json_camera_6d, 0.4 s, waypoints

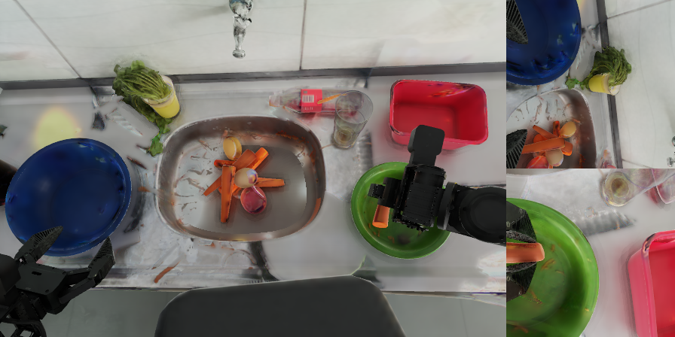R 301 59 797, 14 4 99, 96 26 -15, 24. L -312 112 678, 21 -58 79, 98 18 -13, 95. Camera 958, -5 -34 -94
{"right": {"position": [0.301, 0.059, 0.797], "rotation": [0.260, -0.965, 0.005, 0.955, 0.257, -0.147], "gripper": 0.024}, "left": {"position": [-0.312, 0.112, 0.678], "rotation": [0.067, -0.798, -0.599, 0.976, 0.176, -0.125], "gripper": 0.095}}

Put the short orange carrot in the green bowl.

{"right": {"position": [0.306, 0.069, 0.816], "rotation": [0.261, -0.965, 0.007, 0.955, 0.257, -0.149], "gripper": 0.000}, "left": {"position": [-0.312, 0.112, 0.678], "rotation": [0.067, -0.798, -0.599, 0.976, 0.176, -0.125], "gripper": 0.095}}
